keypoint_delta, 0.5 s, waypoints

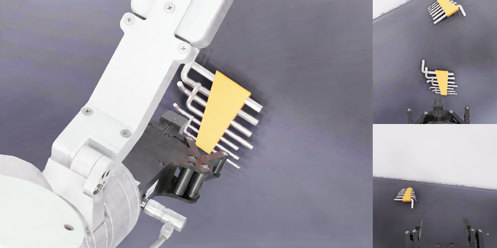R 221 560 157, -14 58 80, 99 1 17, 70. L -49 635 93, 24 88 41, 88 -2 -48, 0. Camera 718, -6 99 15, 100 6 0

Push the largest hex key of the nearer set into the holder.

L561510525453528417455527420
